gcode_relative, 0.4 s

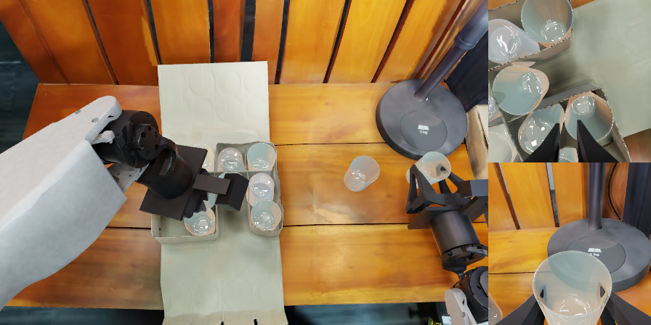R 545 -166 63, 97 7 -24, 5 -99 -10, 43. L 488 213 100, -11 -33 -94, -95 32 0, 14. Camera 327 155 693, 36 -2 -93, -2 -100 1

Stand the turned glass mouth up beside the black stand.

T1 G91 G1 X2.0 Y-4.3 Z-2.6 A-3.8 B0.1 C-0.1 S33.1
T2 G91 G1 X0.0 Y0.0 Z0.0 A0.0 B0.0 C0.0 S13.9
